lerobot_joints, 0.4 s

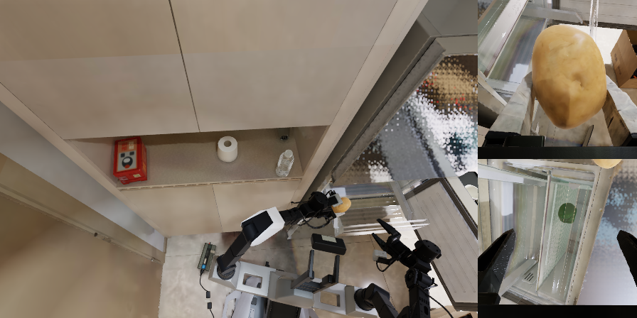R joints -21 55 -38 10 51 -116, 236 -272 313, 76 53 -37, 29 23 93, 100. L joints -55 109 -80 -12 -6 9, 303 -116 310, 41 -84 -37, -90 -44 1, 60. Camera -123 249 1311, 50 10 -86, 19 -98 0
{"right_j1.pos": -21.1, "right_j2.pos": 55.2, "right_j3.pos": -38.5, "right_j4.pos": 10.2, "right_j5.pos": 51.0, "right_j6.pos": -116.1, "right_grip.pos": 99, "left_j1.pos": -54.7, "left_j2.pos": 108.9, "left_j3.pos": -80.2, "left_j4.pos": -11.8, "left_j5.pos": -5.7, "left_j6.pos": 8.9, "left_grip.pos": 59}

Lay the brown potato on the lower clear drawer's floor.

{"right_j1.pos": -8.6, "right_j2.pos": 52.3, "right_j3.pos": -40.1, "right_j4.pos": 10.2, "right_j5.pos": 41.2, "right_j6.pos": -111.1, "right_grip.pos": 100, "left_j1.pos": -56.1, "left_j2.pos": 114.1, "left_j3.pos": -86.4, "left_j4.pos": -11.1, "left_j5.pos": -7.6, "left_j6.pos": 9.9, "left_grip.pos": 19}
